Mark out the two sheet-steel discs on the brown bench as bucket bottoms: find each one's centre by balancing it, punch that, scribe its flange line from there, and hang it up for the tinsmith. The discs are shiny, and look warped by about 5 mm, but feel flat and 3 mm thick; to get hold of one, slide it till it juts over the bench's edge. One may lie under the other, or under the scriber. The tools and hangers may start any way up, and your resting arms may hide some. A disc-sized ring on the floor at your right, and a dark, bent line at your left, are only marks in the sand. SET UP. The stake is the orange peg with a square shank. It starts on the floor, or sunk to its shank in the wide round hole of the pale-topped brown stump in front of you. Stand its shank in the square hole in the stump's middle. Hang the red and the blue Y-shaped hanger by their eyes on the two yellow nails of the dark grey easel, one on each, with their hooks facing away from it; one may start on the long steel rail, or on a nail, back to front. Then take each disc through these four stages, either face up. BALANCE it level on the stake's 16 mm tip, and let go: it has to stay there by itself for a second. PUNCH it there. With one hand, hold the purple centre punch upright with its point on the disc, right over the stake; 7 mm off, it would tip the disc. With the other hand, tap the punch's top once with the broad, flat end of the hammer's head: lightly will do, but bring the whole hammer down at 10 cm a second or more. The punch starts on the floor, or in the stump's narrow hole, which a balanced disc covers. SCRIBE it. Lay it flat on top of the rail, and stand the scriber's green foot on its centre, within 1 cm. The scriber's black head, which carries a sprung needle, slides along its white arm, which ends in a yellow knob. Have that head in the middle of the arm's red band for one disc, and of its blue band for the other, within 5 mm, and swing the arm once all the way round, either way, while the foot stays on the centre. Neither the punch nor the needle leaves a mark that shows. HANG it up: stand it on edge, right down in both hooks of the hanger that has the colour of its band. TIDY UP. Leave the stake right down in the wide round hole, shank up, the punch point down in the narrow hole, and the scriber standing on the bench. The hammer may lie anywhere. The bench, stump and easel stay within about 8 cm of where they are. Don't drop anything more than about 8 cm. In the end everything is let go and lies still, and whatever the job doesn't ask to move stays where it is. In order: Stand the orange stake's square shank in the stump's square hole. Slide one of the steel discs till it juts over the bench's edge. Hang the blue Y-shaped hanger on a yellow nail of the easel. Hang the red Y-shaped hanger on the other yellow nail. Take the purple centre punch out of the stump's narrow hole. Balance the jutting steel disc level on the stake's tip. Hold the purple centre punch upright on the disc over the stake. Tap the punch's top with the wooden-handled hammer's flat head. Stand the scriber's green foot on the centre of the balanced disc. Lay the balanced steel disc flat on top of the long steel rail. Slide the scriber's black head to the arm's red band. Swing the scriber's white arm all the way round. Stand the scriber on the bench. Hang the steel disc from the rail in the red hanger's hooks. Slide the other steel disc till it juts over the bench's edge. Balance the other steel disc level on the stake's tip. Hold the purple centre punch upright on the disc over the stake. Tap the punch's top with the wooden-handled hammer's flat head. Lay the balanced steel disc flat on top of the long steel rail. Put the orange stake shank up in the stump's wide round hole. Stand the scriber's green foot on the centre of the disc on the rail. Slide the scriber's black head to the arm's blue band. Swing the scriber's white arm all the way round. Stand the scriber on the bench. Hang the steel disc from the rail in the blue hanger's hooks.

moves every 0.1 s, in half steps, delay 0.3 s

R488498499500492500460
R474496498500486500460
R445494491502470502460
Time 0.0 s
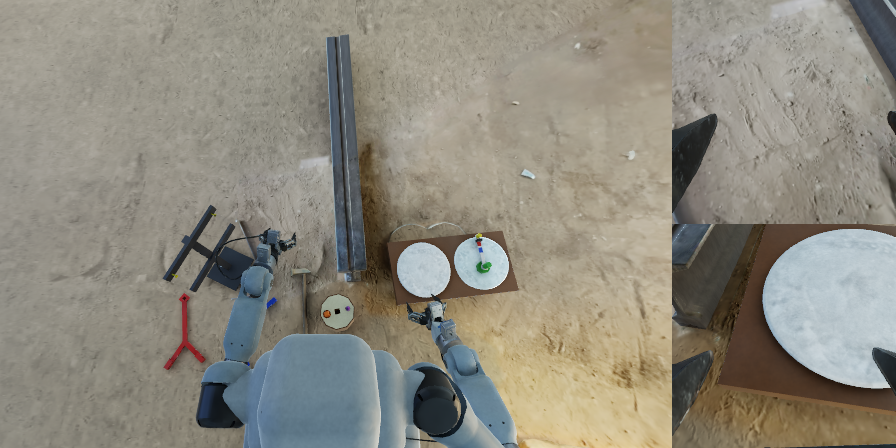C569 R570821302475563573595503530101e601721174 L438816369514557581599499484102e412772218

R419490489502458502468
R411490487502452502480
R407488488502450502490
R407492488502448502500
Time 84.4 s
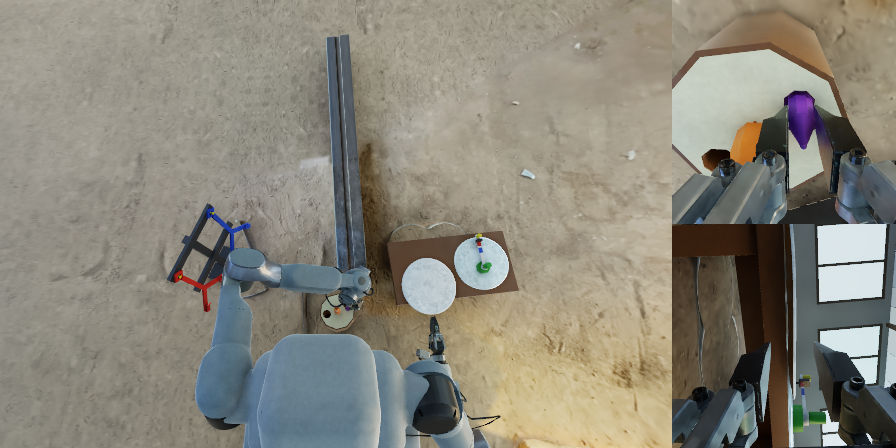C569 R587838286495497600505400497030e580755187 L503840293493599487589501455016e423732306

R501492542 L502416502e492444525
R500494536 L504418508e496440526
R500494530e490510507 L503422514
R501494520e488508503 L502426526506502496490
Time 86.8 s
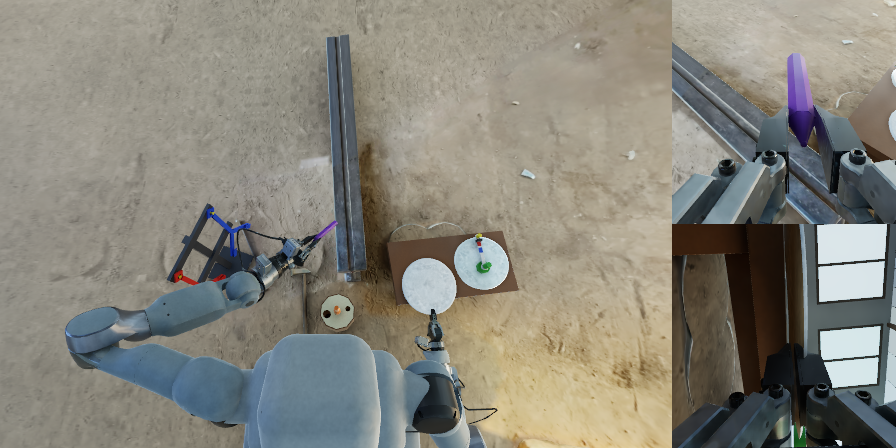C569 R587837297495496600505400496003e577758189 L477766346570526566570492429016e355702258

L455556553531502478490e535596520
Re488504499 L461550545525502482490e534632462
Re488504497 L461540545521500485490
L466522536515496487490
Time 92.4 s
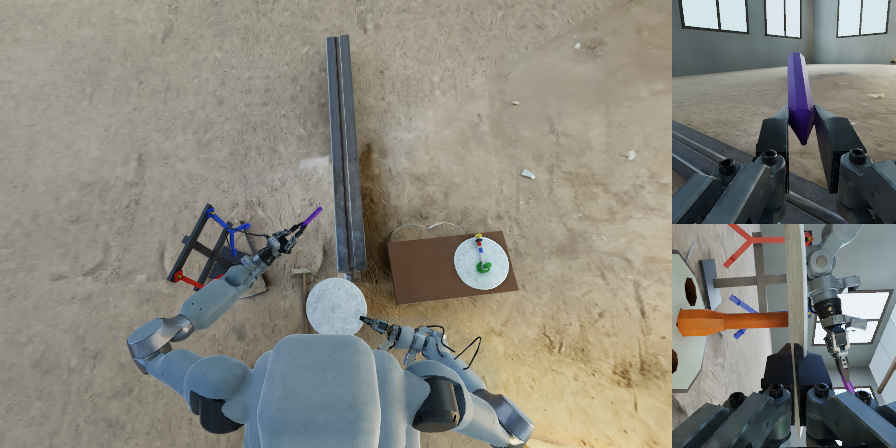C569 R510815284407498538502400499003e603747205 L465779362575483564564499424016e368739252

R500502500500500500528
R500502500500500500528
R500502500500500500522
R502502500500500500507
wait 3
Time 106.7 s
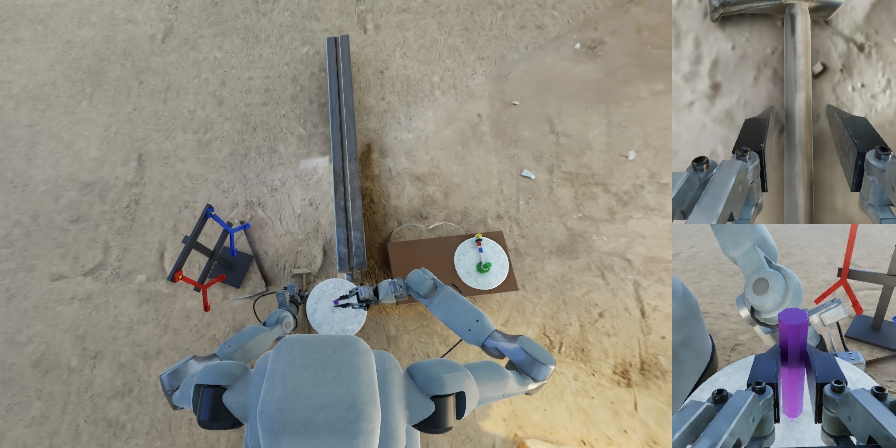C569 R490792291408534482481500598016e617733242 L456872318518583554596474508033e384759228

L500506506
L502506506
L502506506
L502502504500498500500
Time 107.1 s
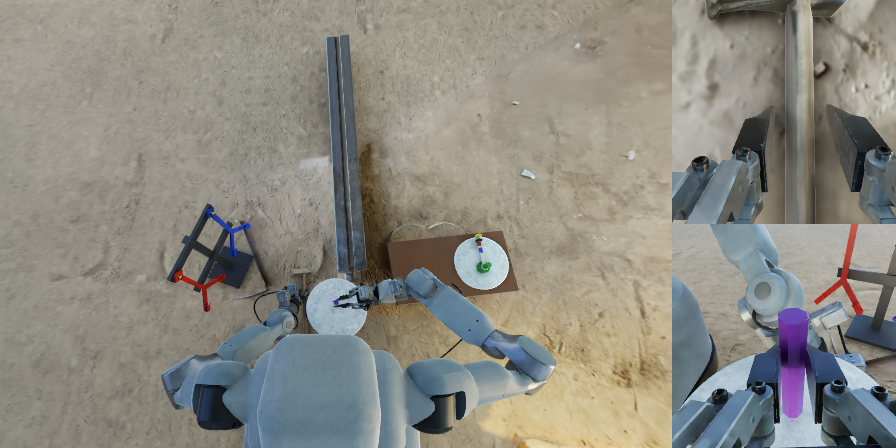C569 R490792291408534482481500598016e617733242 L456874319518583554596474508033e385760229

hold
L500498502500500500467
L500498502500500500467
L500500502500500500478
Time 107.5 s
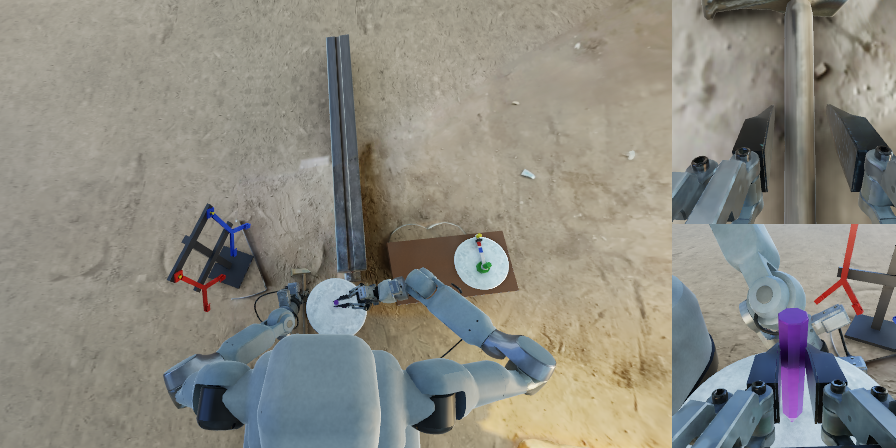C569 R490792291408534482481500598016e617733242 L456874319518583554596474508033e386761229

L500498502500500500483
L500498502500500500483
L500498502500500500483
hold
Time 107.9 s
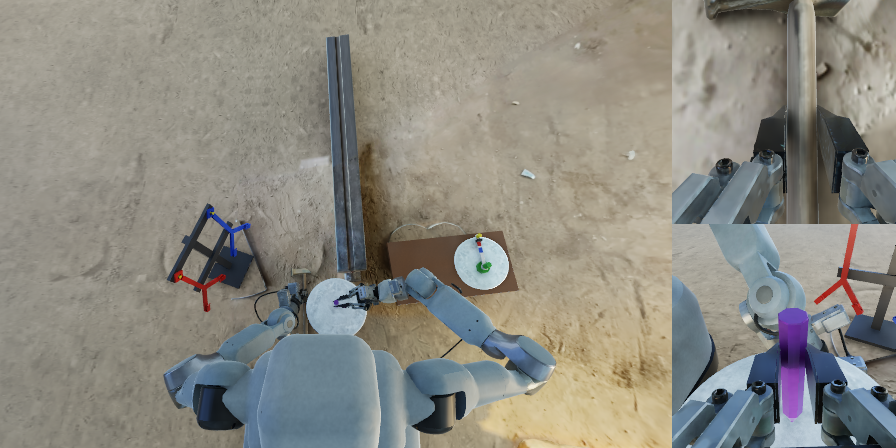C569 R490792291408534482481500598016e617733242 L456874319517583553596474508018e386761229

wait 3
R502504498
R502508498
R502510496
R502510496
R500510498
R500508502
R500506502
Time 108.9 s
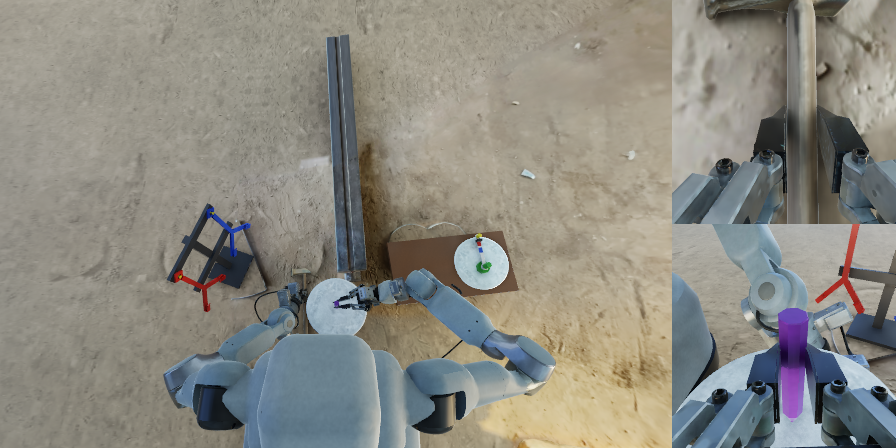C569 R491793290408534482481500598016e617734241 L456874319517583553596474508018e386761229

R500508502
R500508500
R500508502
R500500500
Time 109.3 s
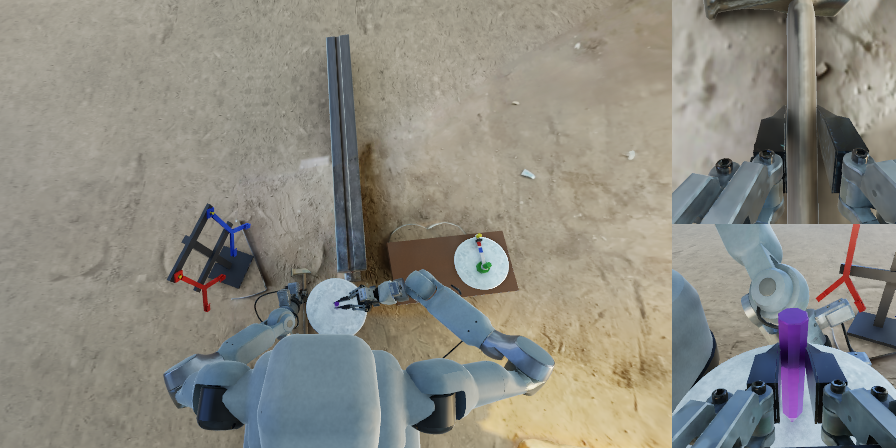C569 R491795290408534482481500598016e617734241 L456874319517583553596474508018e386761229

hold
hold
hold
hold
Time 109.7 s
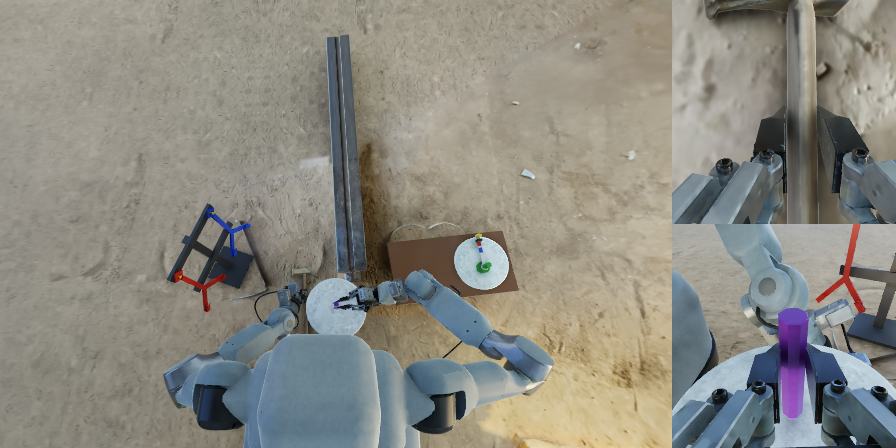C569 R491795290408534482481500598016e616735241 L456874319517583553596474508018e386761229

hold
hold
hold
hold
hold
R500502500
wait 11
L500490494
L497478490
L497448478498502498490
L496426470496502494490
R500500500 L505394482491510481490
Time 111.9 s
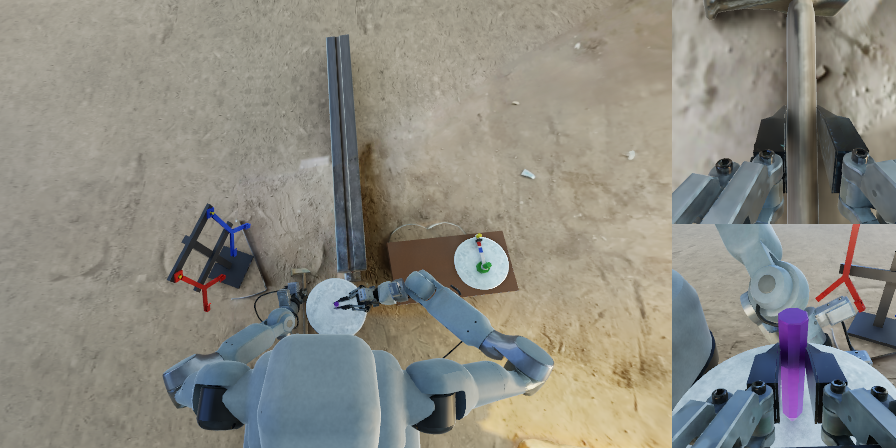C569 R491795290408534482481500598016e616734241 L456873319517583554596475508018e384759229

R500498500 L516376495482516471490
L515362513482520467490
L519356523482520463490e443430518
R500498500 L517360519482518461490e453434519
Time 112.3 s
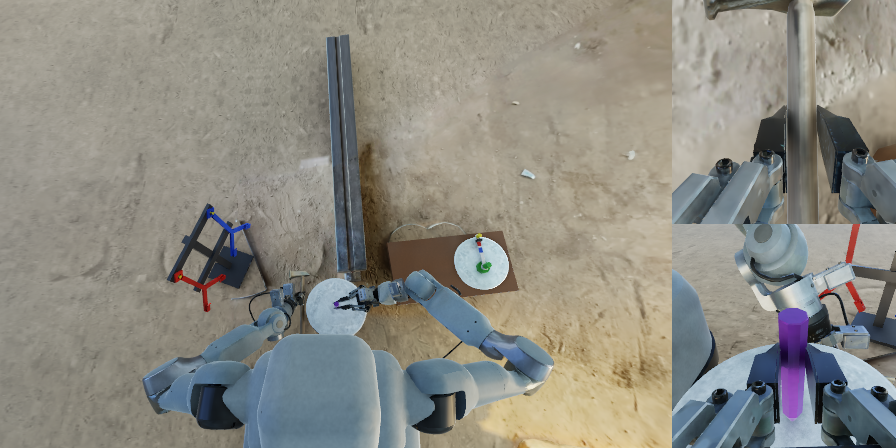C569 R491795290408534482481500598016e616734241 L456855312530585543593465506018e373749228

R500496500 L515366515482516461490
R500496500 L519374509482514461490
R500496500 L522380507484510461490
R500496500 L526388500483506459490e476446526
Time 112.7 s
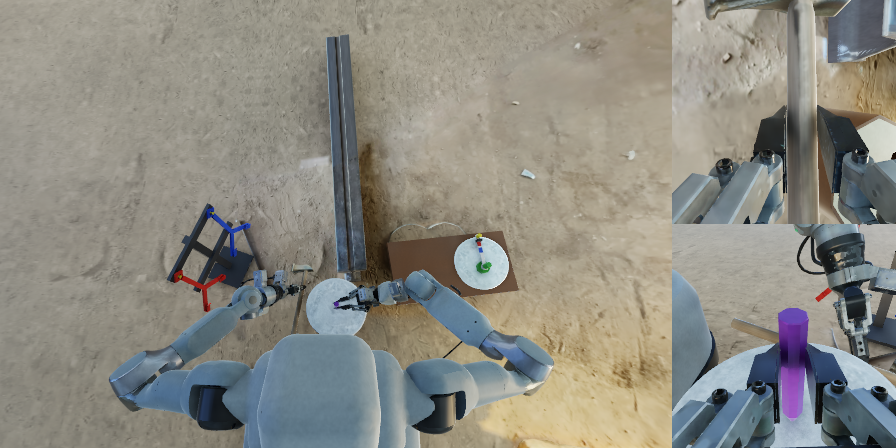C569 R491795290408534482481500598016e616734241 L461828313557578524580441501018e362735232

R500496502 L526394496483504457490e476444530
L527402488483502455490
R498498500 L533408482483500455490
L532412474483502455490
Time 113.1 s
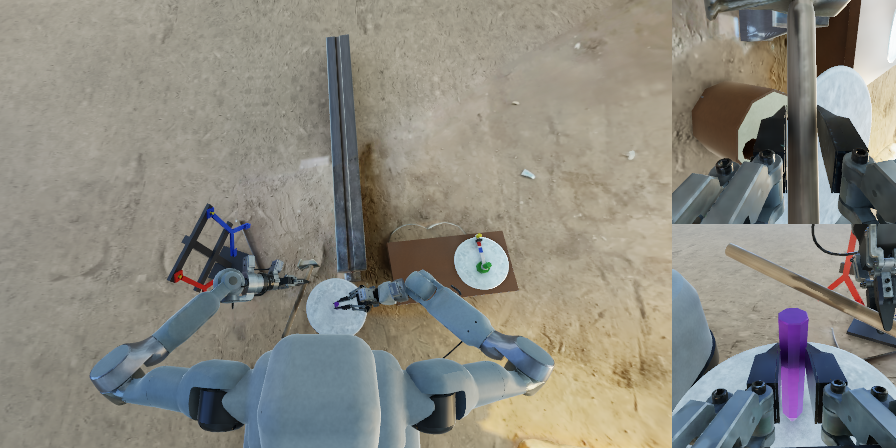C569 R491795290408534482481500598016e617734241 L467804313580559511559420506018e357725236

L532410472483502455490
R498500500 L528414460485506457490
L525418448487510457490
R500502500 L522422431489514457490
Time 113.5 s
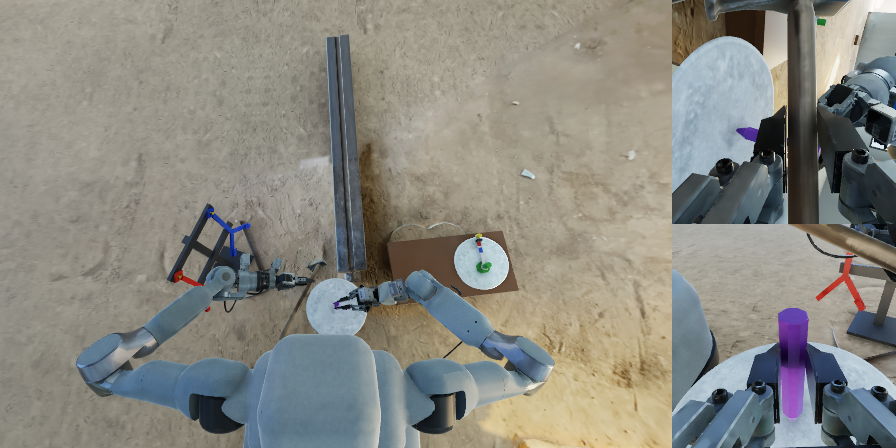C569 R491795290408534482481500598016e617734241 L475784308595531506530406515018e354715243

L519426419491518458490
R500504500 L518430409493520458490
R500504500 L518430403496522460490
R500504500 L515440415496518466490
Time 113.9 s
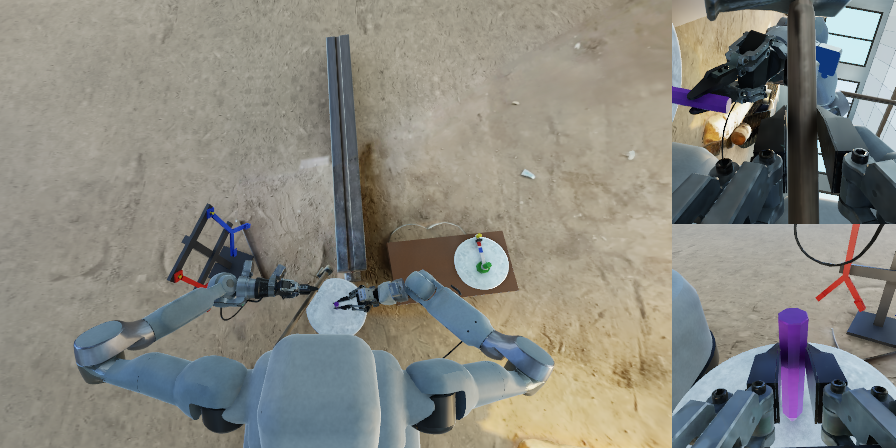C569 R491795290408534482481500598016e617734241 L479769297600504497505402519018e354710249

R500506500 L512450429496516470490
R500506500 L507466453497510478490e507508524
R502506500 L504478472497506486490e505498524
R502506500 L501488488498504494490
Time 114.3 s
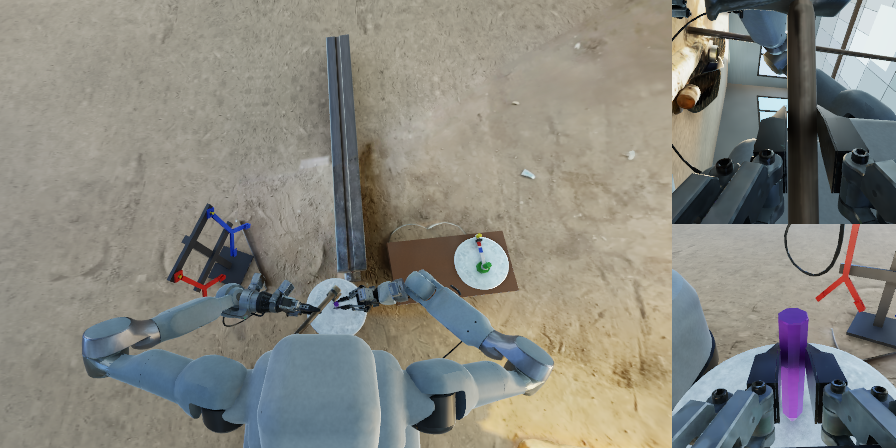C569 R490795290407534482481500598016e616734241 L482755277596477481481404521018e355712252

R502504500 L502492496
R502504500 L500494500
R502502500 L500494500
L500494500
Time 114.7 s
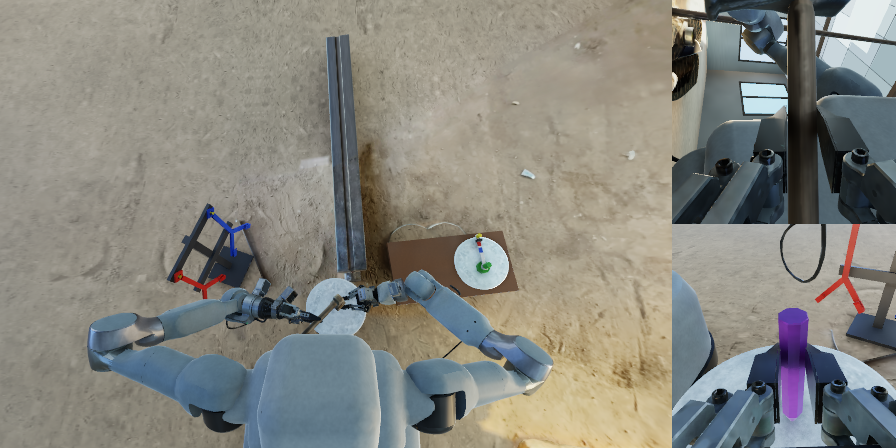C569 R490795290407533482481499598016e616735241 L483753273594472479477405523018e356713255

L500494500
R502500500
hold
R502498500
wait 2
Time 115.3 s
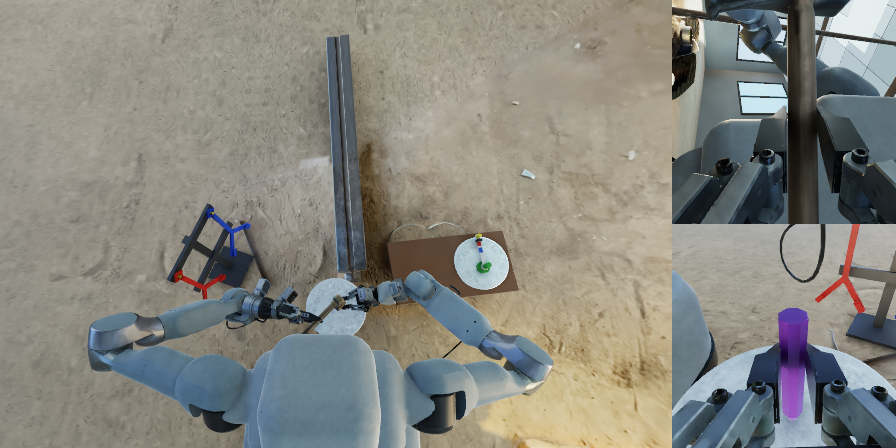C569 R490795290407533482481500598016e616735241 L483752273593471479476406523018e356713255

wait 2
L496548506
R500498500 L493598510
L493634510
L492636506
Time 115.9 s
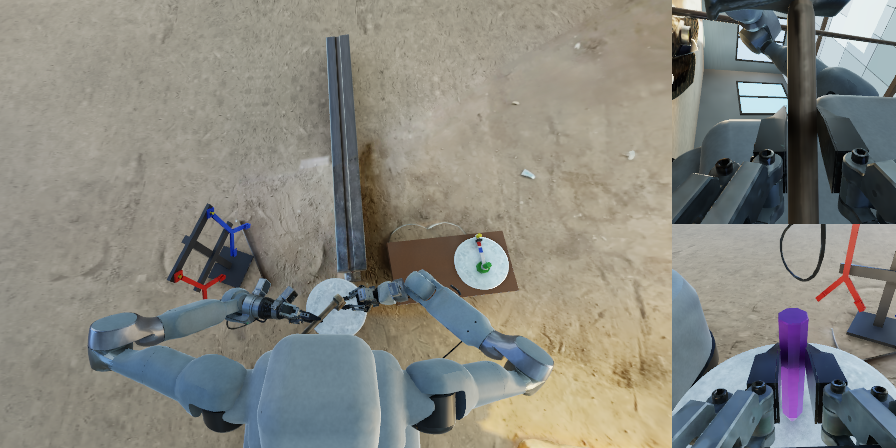C569 R490795290408534482481500598016e616734241 L483753274593469478475406523018e358716256

L496536504
L496440502
L494406500
R500500500 L502408502
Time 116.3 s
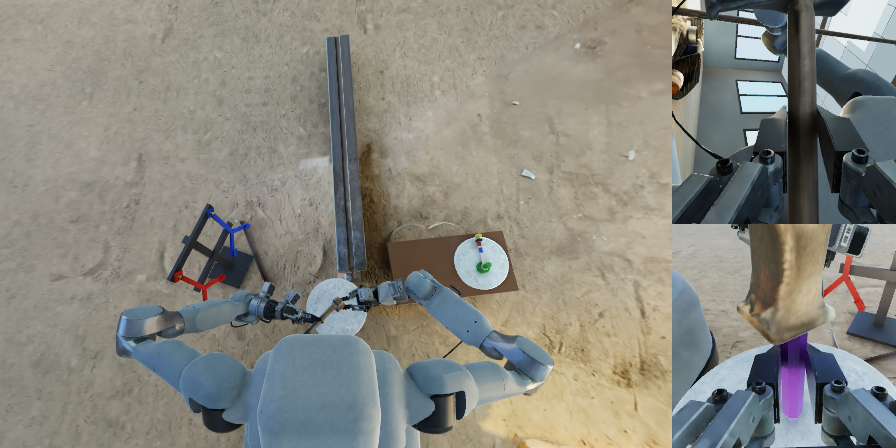C569 R491795290408534482481500598016e616734241 L483772274593470479475406525018e362723261

R500502500 L502452500e488464499
L500482502e496480506
hold
R500504500
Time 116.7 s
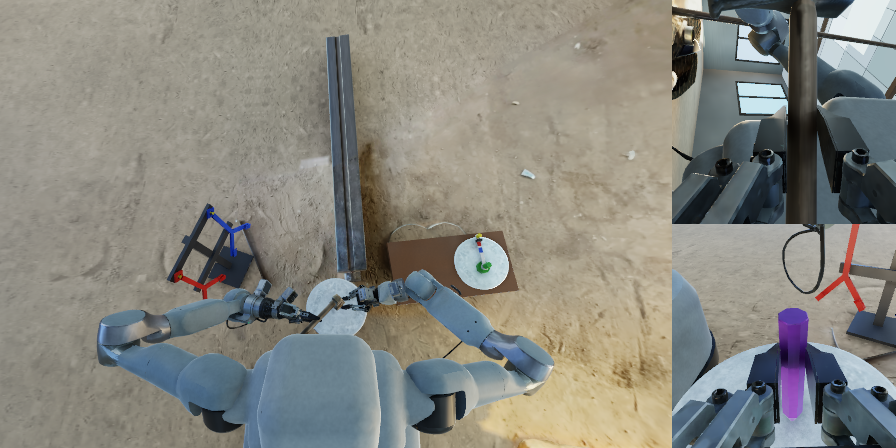C569 R491795290408534482481500598016e616734241 L482757275593470479476406524018e358716257

R500504500
R500504500
R500504500
R500504500
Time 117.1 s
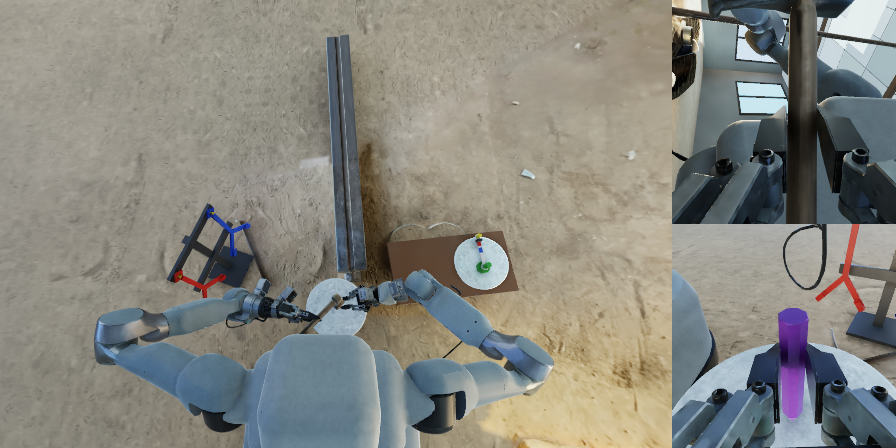C569 R490795290407534482481500598016e616734241 L482757275593471479476406524018e357714258

R502504500
R502504500
hold
R502498500 L488514505506500504490
R502492500 L475526510512498507490
R516484499502498496490 L446556527525496516490
R528474498505498490490 L422580539536496524490
R568476500512494473490 L409596552542496527490
R600480498518492463490 L407598552544496527490e494478498
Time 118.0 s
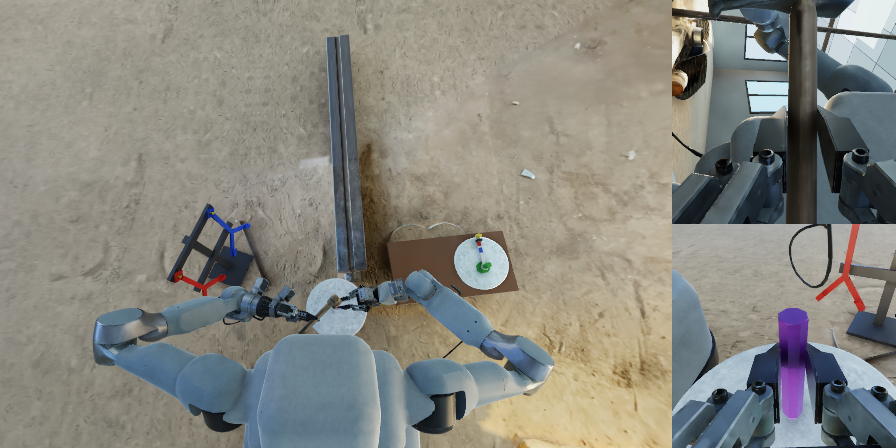C569 R492795289408535482481500598016e618731241 L477762275595478476481403515018e357713257

R618482499519490457490 L415602547544496529490
R618482493519488455490 L420606541542498531490
R614488495519490455490 L432614534540500532490
R612496495519490457490 L440618532540500532490
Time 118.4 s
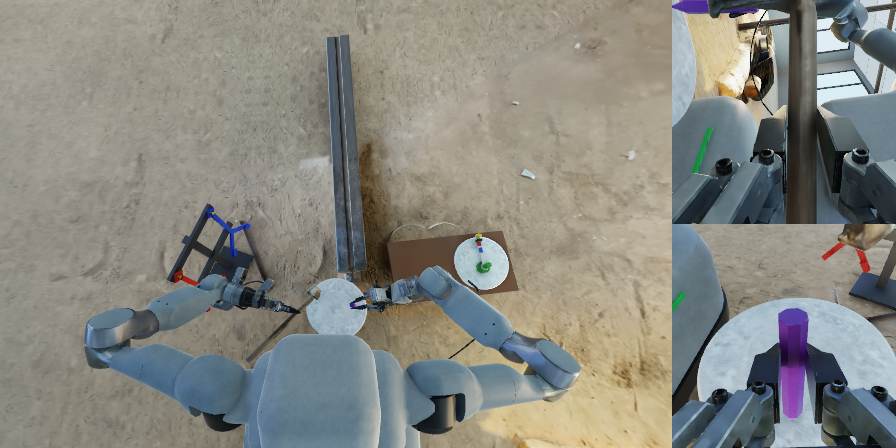C569 R512793289421559482476497597016e625716238 L460783284597505474500401483018e356709256

R602512492518490461490 L453622523540502534490
R596524492516490463490 L463624516538504534490
R584538493512492467490 L473626510536504534490
R578548491510494469490 L476630507536504534490e506528494
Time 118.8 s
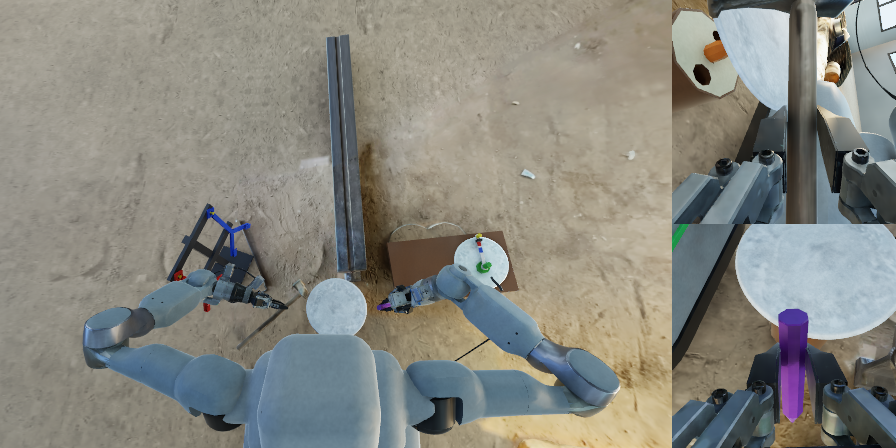C569 R536795288446583487468494594016e629698233 L448807290591535479522414454018e356709256

R573564489510494471490 L480630503534506534490e507532492
R573576489510494471490 L484626507536504534490
R573592487508494471490 L487624509538504534490
R571602490508494471490 L484626501536506532490
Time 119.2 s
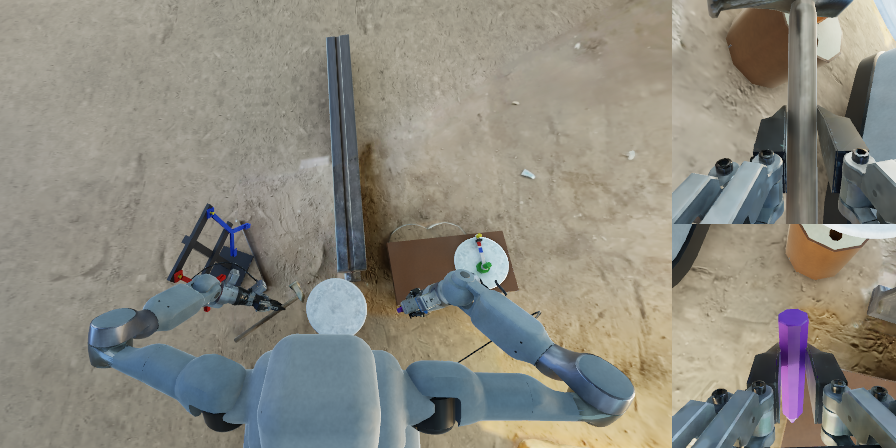C569 R555805288469595494461493592016e630693231 L442834292578561488539437433018e357713257

R571608488508496471490 L486620495528506528490
R573610487510496473490 L484612495524504525490
R575612487508496473490 L486580499515502515490e520546499
R577612485508496471490e485580487 L490554495504500506490e516536495
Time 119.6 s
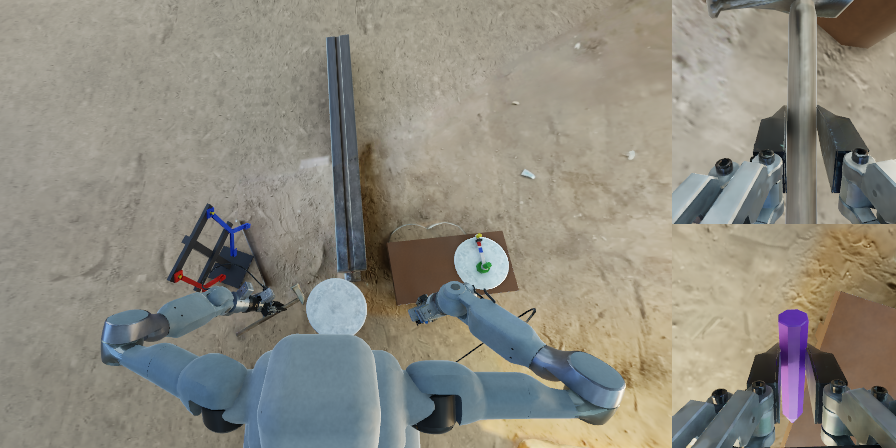C569 R569822288488599500456495590016e629697232 L440856295563577503547465419018e359720258

R575612487508496471490e479588483 L490532501
R577614483508498471490 L490520505
R567604490508498475490 L494510504
R555594489505498480490 L496506502
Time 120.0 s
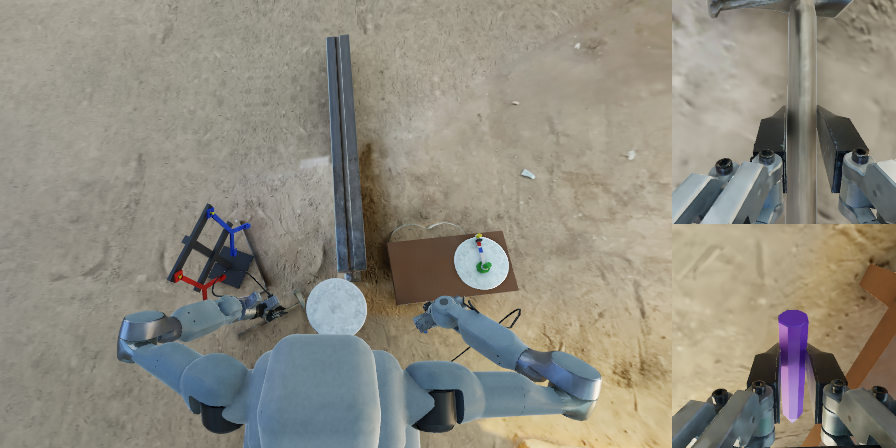C569 R587847287512599509451498587016e626712232 L438871294557582509548476416018e363728259

R532568492501498488490 L496502502
R512548495 L496502502
R500526504 L496502502
R498514506 L496502502
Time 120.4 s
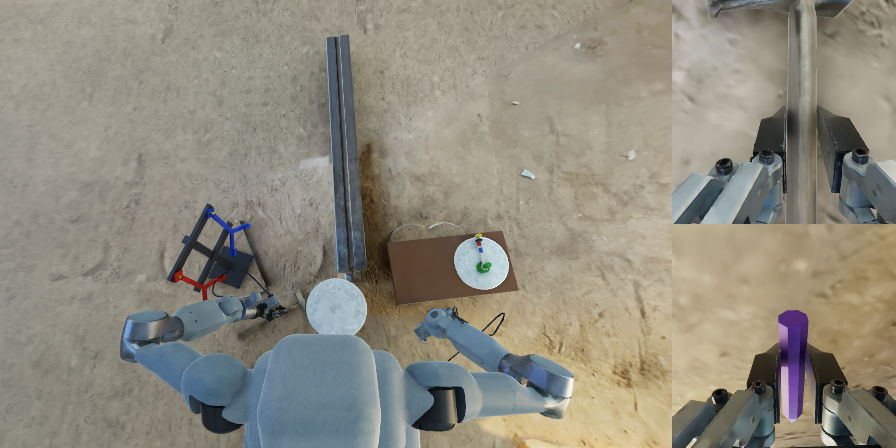C569 R598864285525596514449501586016e622725230 L438872294557582509548476416018e364729259

R496506504
R496502504
R496498504
R496498504
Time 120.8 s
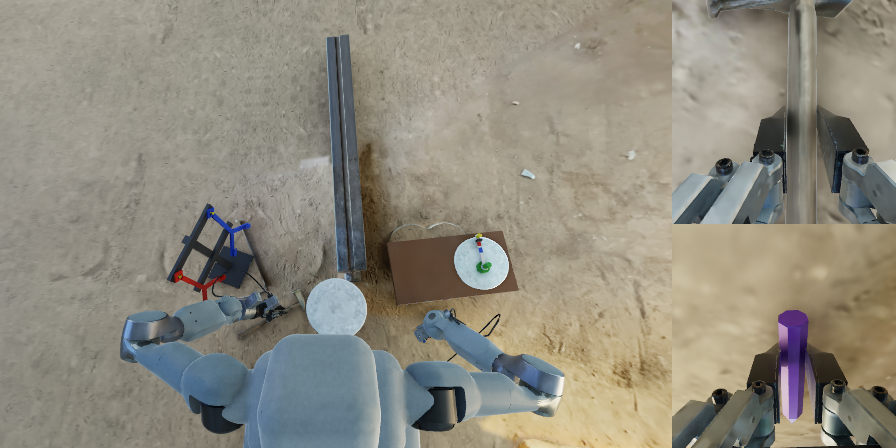C569 R599869285526595514449502586016e620729230 L437872295556582509548476416018e364729259

R494498504
R494498504
R496498504
R496498502
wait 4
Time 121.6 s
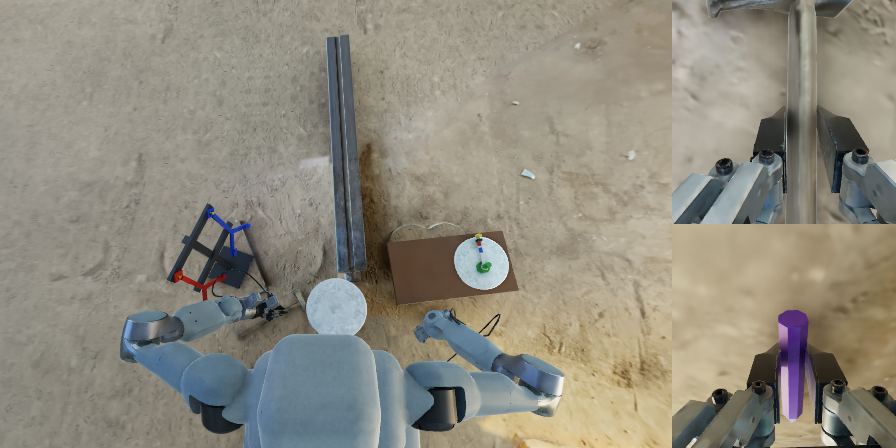C569 R599869285526596514449501586016e620729230 L437872295556582509548476416018e364730259

L500504500
L500508500
L500510498
L498510498
L498510498
L500512498
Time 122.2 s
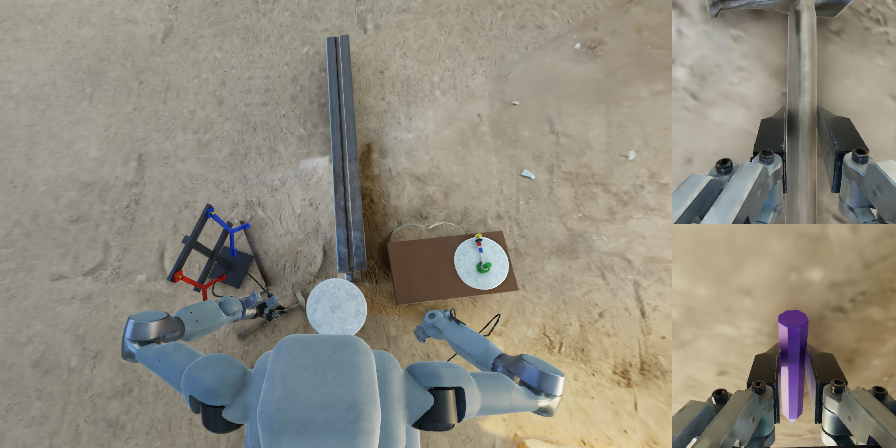C569 R599869285526596514449501586016e620729230 L438874295556582509548476416018e365730259

L500512498
L500500500
hold
L500500498
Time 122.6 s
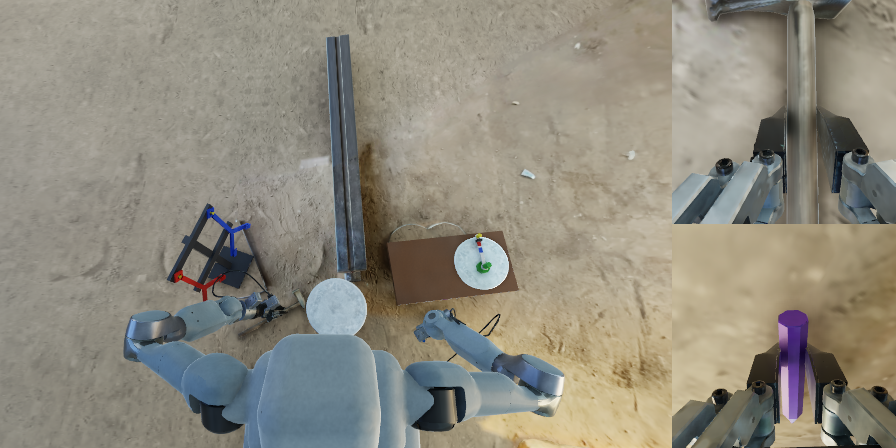C569 R599869285526596514449501586016e620729230 L437875295557582509548476416018e365731259

L498498498
hold
hold
hold
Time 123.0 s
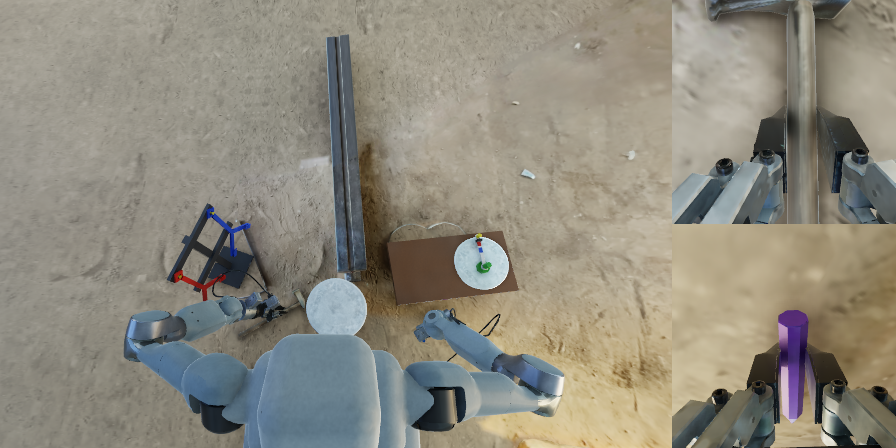C569 R599869285526596514449501586016e620729230 L437875295557582509548476416018e365731259

hold
R500504500
R500508500
R500512500
R502512500
R502512500
R502512500
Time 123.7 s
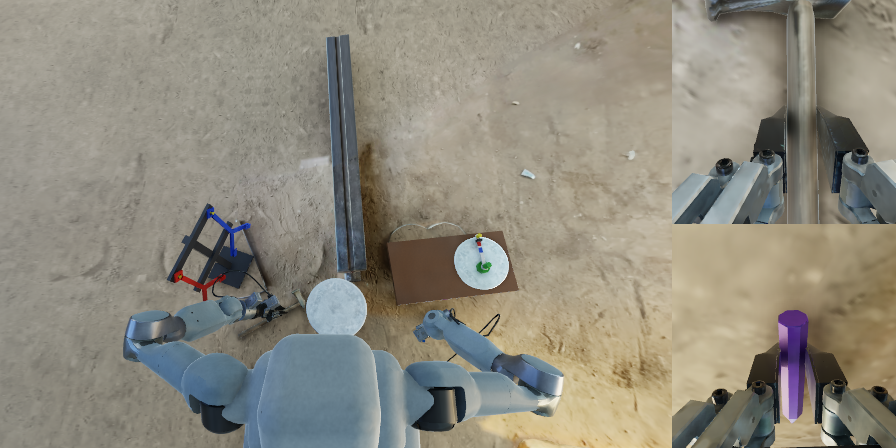C569 R598870285526596514449501586016e620730230 L437874295556582509548476416018e365731259

R500512498
R502512500
R500500500
R500500500
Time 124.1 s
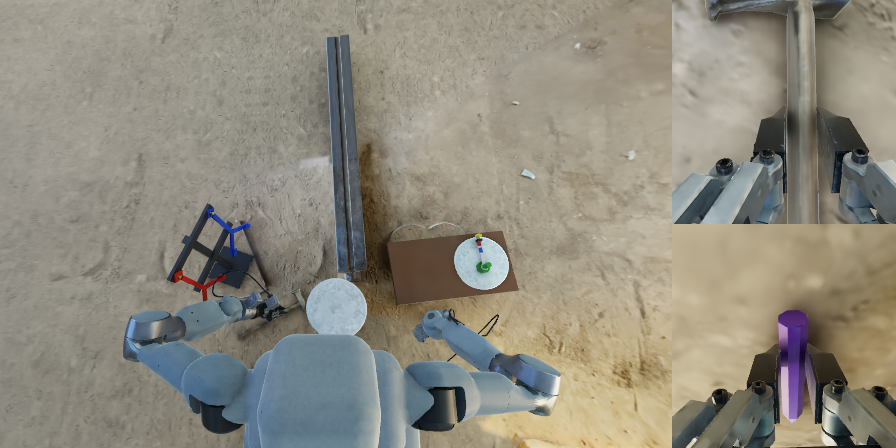C569 R598872285526596514449501586016e619731231 L437874295556582509548476416018e365731259

hold
hold
hold
R502500498500500500517 L500500500500500498531
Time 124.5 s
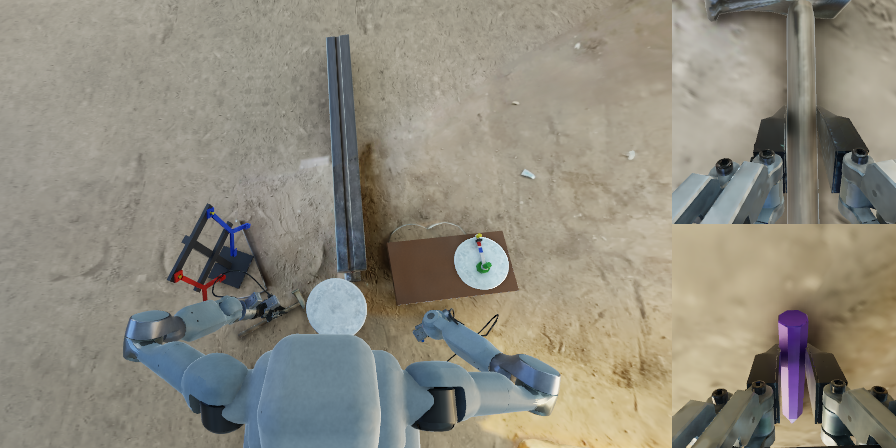C569 R598872286526596514449501586016e619731231 L437874295556582509548476416018e365731259

R502500500500500500517 L500500500500500498531
R502500500500500500515 L498502500500500500526
R500502498500500500505 L496504500500500500509
L496502500
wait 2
